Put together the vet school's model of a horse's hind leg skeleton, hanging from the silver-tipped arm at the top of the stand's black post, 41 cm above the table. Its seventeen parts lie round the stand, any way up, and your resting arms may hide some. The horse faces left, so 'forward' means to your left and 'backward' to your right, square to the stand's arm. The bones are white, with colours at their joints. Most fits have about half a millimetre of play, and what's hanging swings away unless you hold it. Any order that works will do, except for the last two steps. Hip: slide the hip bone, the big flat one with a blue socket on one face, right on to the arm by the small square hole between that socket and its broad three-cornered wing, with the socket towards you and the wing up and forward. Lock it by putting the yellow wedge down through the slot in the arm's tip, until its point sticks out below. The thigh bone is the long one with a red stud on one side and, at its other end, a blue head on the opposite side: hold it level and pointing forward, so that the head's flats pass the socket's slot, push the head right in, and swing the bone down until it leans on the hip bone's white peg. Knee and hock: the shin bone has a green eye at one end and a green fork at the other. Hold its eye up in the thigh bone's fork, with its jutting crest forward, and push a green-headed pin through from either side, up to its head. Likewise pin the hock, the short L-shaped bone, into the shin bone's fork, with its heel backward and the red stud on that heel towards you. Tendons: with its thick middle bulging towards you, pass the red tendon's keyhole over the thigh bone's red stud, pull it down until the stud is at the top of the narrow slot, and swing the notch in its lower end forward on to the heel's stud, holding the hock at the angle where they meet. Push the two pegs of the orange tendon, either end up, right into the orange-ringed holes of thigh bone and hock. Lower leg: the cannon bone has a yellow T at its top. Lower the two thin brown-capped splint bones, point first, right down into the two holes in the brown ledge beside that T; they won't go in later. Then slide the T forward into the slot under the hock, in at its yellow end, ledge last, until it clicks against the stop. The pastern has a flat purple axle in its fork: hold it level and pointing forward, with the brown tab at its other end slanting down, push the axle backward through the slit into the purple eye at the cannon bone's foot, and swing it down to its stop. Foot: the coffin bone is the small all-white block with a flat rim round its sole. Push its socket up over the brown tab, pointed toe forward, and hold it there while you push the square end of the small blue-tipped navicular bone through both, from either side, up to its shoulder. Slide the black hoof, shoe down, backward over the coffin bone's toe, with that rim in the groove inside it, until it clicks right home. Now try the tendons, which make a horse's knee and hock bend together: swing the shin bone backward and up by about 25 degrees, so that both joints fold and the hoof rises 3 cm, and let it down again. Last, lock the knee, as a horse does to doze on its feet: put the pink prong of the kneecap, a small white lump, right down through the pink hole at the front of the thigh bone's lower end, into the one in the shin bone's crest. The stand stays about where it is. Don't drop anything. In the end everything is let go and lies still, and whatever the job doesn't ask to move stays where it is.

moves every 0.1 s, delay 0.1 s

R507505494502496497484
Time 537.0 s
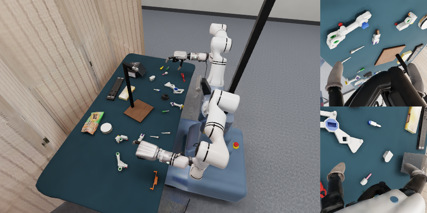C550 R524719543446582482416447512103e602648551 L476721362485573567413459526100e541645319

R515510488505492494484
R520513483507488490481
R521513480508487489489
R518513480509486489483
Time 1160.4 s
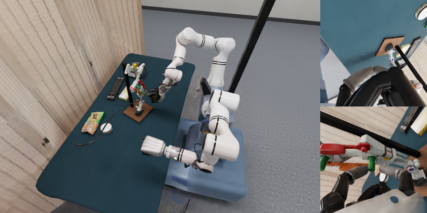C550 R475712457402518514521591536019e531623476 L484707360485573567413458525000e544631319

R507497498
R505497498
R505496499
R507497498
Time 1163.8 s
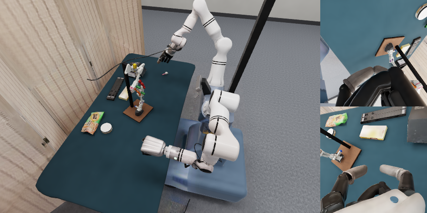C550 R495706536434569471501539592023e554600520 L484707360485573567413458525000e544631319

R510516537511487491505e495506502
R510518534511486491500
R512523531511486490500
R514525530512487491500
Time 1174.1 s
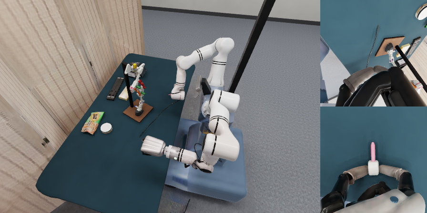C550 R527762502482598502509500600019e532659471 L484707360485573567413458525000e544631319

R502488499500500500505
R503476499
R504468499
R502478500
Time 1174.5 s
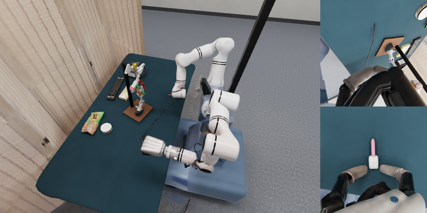C550 R529756502482598501509500600022e531654472 L484707360485573567413458525000e544631319

R500492499
hold
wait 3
R502500497495500497500
R504501495491501494500
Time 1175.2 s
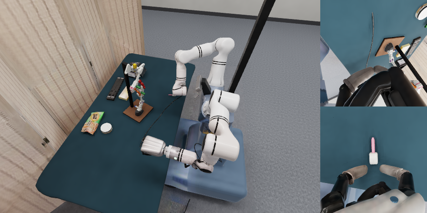C550 R530752501483599500509501600022e529649473 L484707360485573567413458525000e544631319

R505500494487501493500
R506500492484500492500
R505498492482500492500
R502496492482500494500
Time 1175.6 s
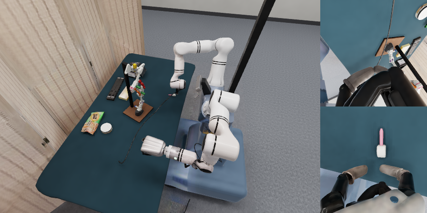C550 R533752498495598481509519598022e528642484 L484707360485573567413458525000e544631319

R500493492482498496500
R499492491481497497500
R495490493481497499500
R493488494482496501500
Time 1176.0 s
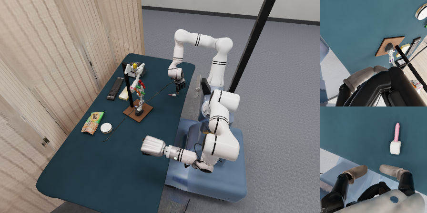C550 R533750494503590456507544590022e529633500 L484707360485573567413458525000e544631319

R489486495483494503500
R487484496483493505500
R483482499484492508500
R481480501486492509500e524476528
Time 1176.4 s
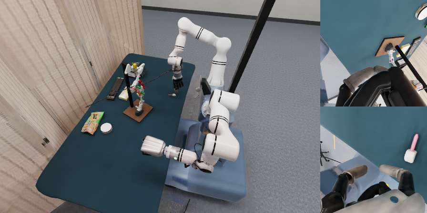C550 R529744492506577436496564576022e536624516 L484707360485573567413458525000e544631319

R479479502488491511500e524476522
R479478504490491512500
R479478507492489513500
R477477508493489514500
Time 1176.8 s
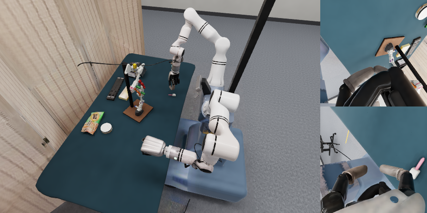C550 R521735492505566425476574563022e546616525 L484707360485573567413458525000e544631319

R478476509495489515500
R479476510497489515500
R481476511499487515500
R481476512500488515500
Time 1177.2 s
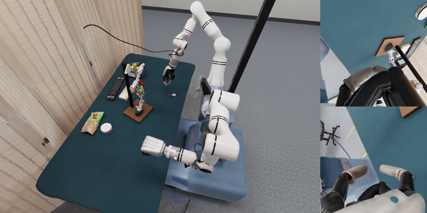C550 R512725495505562422451570552023e556610531 L484707360485573567413458525000e544631319

R483477512501488515500
R484478512502487515500
R486478513503487514500e520492506
R487478514504487514500e521494506
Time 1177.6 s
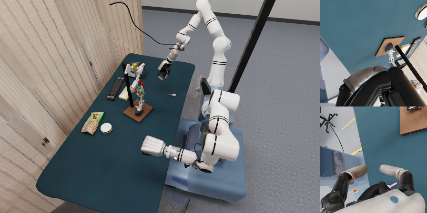C550 R505716500506564423429556542023e566606535 L484707360485573567413458525000e544631319

R490480513506487514500
R491481514507487514500
R493482513507487513500
R494483514508488512500
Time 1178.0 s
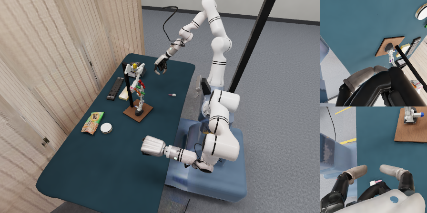C550 R501707504506571430413538531023e575606539 L484707360485573567413458525000e544631319

R496484513508488512500
R498485513508487512500
R500488513509487512500
R502490513509488512500
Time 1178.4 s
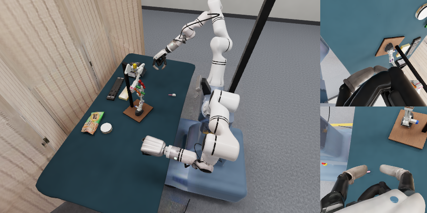C550 R499701509505579439403519517023e586610543 L484707360485573567413458525000e544631319

R505492511509488512500
R507493511509488511500
R510496510508488511500
R512498511508488511500
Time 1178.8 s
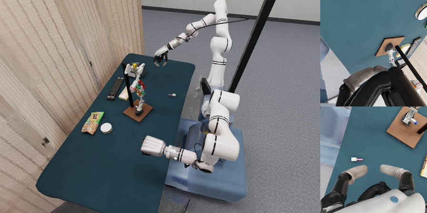C550 R501697513501587451400501500023e598618547 L484707360485573567413458525000e544631319

R518502510507489512500
R521504509507489513500
R527508509505492515500
R530510510503495517500
